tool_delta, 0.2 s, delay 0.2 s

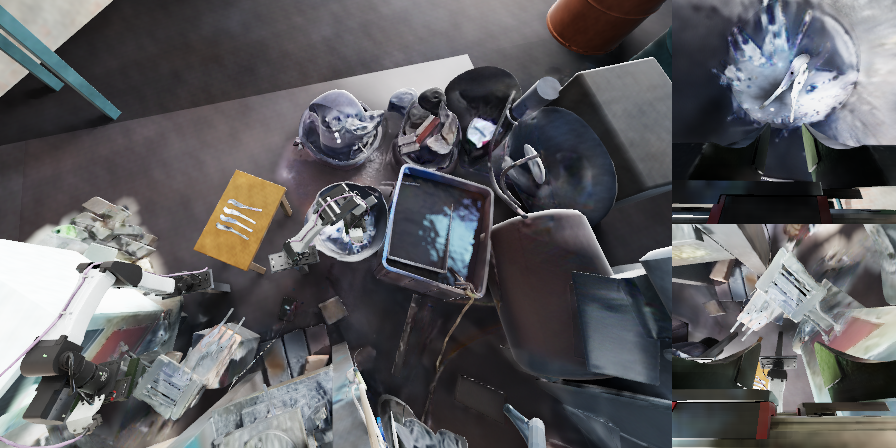R -599 889 -204, 11 88 -46, -97 0 -23, 87. L 91 1340 389, -1 99 -16, -99 -3 -13, 50. Camera 1477, 1 96 27, 100 -1 0

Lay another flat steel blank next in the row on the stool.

R500500500500500500501 L485488553502498499499
